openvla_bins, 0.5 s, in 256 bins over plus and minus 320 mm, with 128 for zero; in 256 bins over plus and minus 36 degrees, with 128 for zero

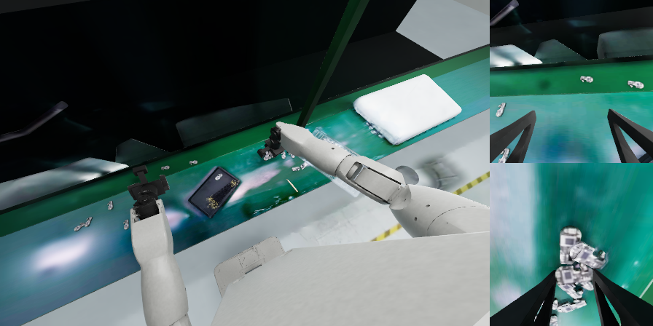R 158 -55 1002, -3 45 89, -55 -75 36, 45. L -408 79 746, -42 -34 84, 90 -29 32, 89. Base. Head -25 62. Camera 875, 2 -46 -89

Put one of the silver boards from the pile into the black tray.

127 129 126 126 128 127 114 128 128 128 128 128 128 253 128 128 128 128 128
